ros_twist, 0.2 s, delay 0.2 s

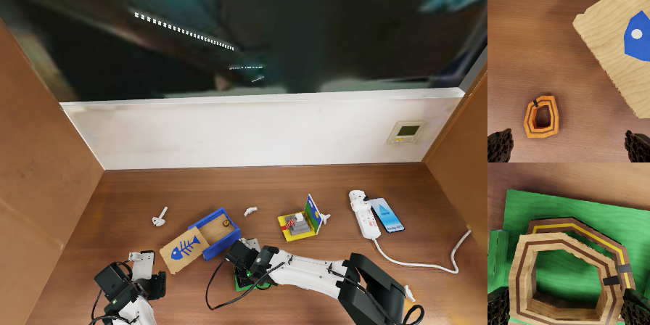R 233 65 52, 30 12 -95, 29 -96 -3, 69. L 199 386 102, 57 10 -82, 8 -99 -6, 72. Camera -49 68 882, 69 2 -72, 0 -100 -3

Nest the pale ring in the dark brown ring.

right_twist: {linear: {x: 0.002, y: 0.002, z: 0.000}, angular: {x: 0.00, y: 0.00, z: 0.01}}
right_gripper: {position: 0.058}
left_twist: {linear: {x: 0.008, y: 0.073, z: -0.052}, angular: {x: -0.16, y: 0.38, z: 0.45}}
left_gripper: {position: 0.072}
